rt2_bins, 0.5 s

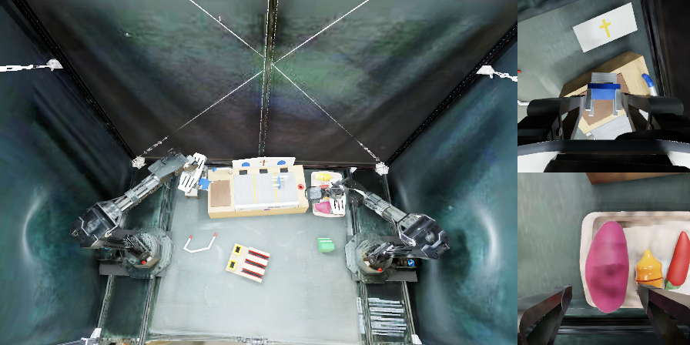R 210 -315 82, 0 -1 -100, 100 -2 0, 65. L 253 240 199, 13 -9 -99, 92 -35 15, 41. Camera -198 29 1249, 43 -2 -90, 2 -100 3

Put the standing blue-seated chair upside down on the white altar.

0 128 128 128 128 128 128 1 134 155 128 69 158 150 255
